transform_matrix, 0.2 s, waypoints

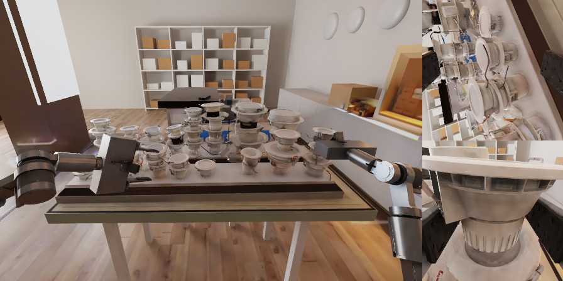R 829 -468 170, 100 1 -9, 0 -100 -1, 58. L 662 215 144, 70 -57 -43, -33 27 -91, 94. Base. Camera 47 3 487, 93 0 -38, 0 -100 -1
right matrix: 0.092 0.005 0.996 0.829 -0.006 -1.000 0.005 -0.468 0.996 -0.007 -0.092 0.170; gripper: 0.058
left matrix: -0.635 -0.328 0.699 0.662 -0.772 0.270 -0.575 0.215 0.000 -0.905 -0.425 0.144; gripper: 0.094
base: 0.000 0.000 0.000

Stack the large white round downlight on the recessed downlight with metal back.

right matrix: 0.095 0.005 0.995 0.833 -0.007 -1.000 0.006 -0.467 0.995 -0.007 -0.095 0.159; gripper: 0.017
left matrix: -0.636 -0.328 0.699 0.662 -0.772 0.270 -0.575 0.215 0.000 -0.905 -0.425 0.144
